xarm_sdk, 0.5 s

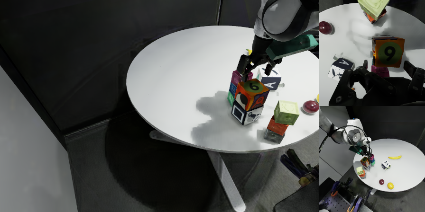R 531 34 184, 0 -1 -100, 14 99 -1, 88. Camera 142 544 655, 66 -24 -71, -43 -90 -9
arm.set_servo_cartesian([531.4, 34.4, 183.8, -179.4, 0.2, 171.8])
arm.set_gripper_position(850)

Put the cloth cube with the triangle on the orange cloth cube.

arm.set_servo_cartesian([557.4, -44.7, 196.7, -179.7, -0.2, 161.6])
